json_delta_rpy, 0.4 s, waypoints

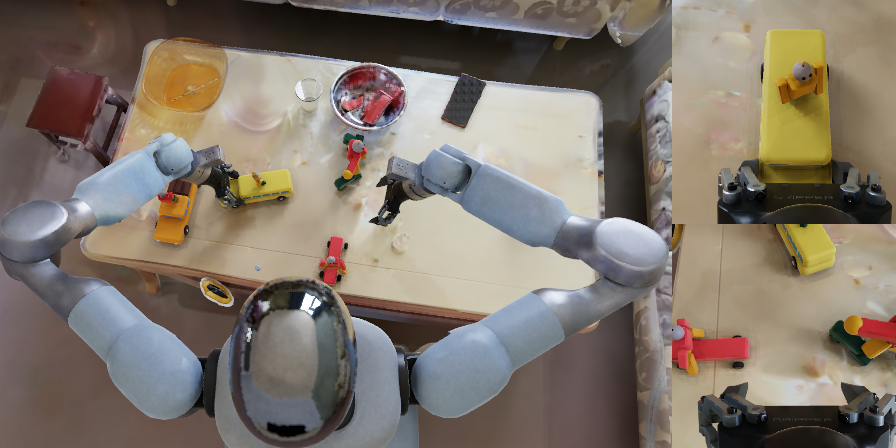R 424 -145 134, 10 42 -90, 97 -23 0, 96. L 512 207 19, 7 -38 -92, -99 -16 -1, 71. Camera -12 -42 1298, 31 -1 -95, -2 -100 0

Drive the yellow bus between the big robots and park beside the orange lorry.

{"right": {"position": {"x": 0.1, "y": 0.2, "z": -0.1}, "rotation": {"roll": 0.0, "pitch": -0.1, "yaw": 0.0}, "grip": 0.93}, "left": {"position": {"x": -37.3, "y": 27.3, "z": -1.1}, "rotation": {"roll": -0.4, "pitch": 0.6, "yaw": 27.9}, "grip": 0.65}}
